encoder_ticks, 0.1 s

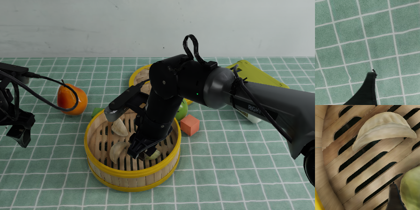R joints 39 129 -108 7 60 -20, 377 41 51, 11 22 -97, 84 -55 -4, 38. L joints -1 98 -77 4 65 11, 360 309 118, 12 7 -99, -22 -97 -10, 69. Camera 11 27 510, 74 -2 -67, -2 -100 1
2491,3514,819,2123,2735,1824,38,2042,3163,1173,2089,2786,2176,69

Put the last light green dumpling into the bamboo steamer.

2484,3462,808,2121,2784,1823,39,2042,3163,1173,2089,2786,2176,70
